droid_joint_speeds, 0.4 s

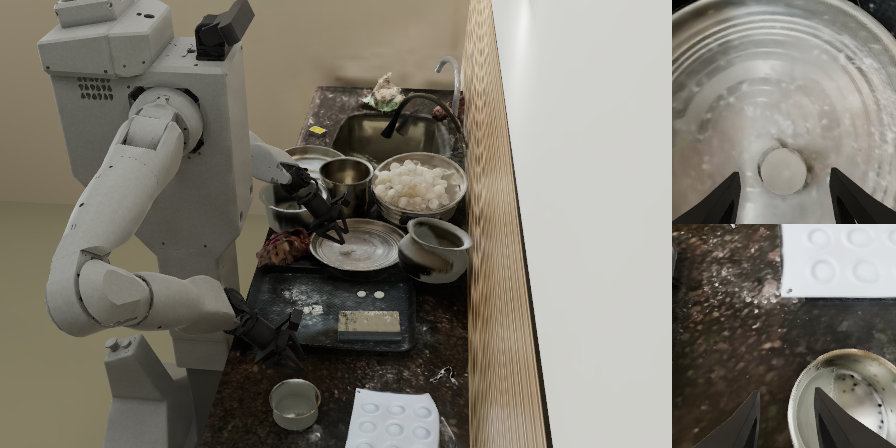R joints 8 -90 55 135 -75 16 -49, 309 -342 99, 75 -4 -66, -5 -100 0, 34. L joints -28 44 -19 -131 56 38 -41, 357 203 62, 63 -10 -77, -15 -99 0, 54. Camera 503 -1543 1299, -8 82 -56, 100 9 0

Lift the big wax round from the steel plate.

[0.02, 0.01, 0.02, 0.00, 0.09, 0.06, -0.03, 0.61, 0.01, 0.05, -0.02, 0.05, 0.02, -0.06, 0.03, 0.38]
